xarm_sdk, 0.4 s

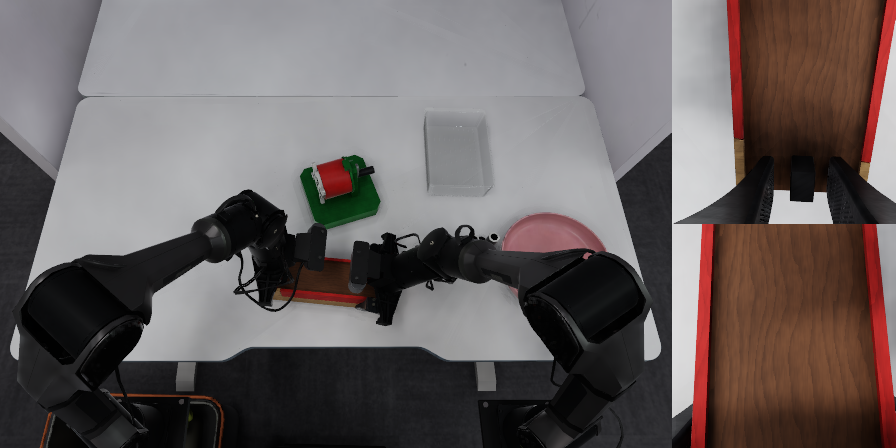R 247 -54 31, 4 49 -87, 100 -9 -1, 75. L 263 102 79, 1 -1 -100, -100 8 -1, 28. Camera -4 -4 876, 41 0 -91, 0 -100 0
right.set_servo_cartesian([246.7, -54.1, 30.9, -179.5, -29.5, 84.4])
right.set_gripper_position(635)
left.set_servo_cartesian([262.7, 101.5, 78.7, -179.4, -0.6, -94.7])
left.set_gripper_position(240)

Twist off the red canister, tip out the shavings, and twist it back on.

right.set_servo_cartesian([247.1, -52.8, 38.1, -179.8, -29.8, 84.7])
right.set_gripper_position(735)
left.set_servo_cartesian([264.0, 99.1, 94.7, -179.0, -0.5, -94.6])
left.set_gripper_position(252)
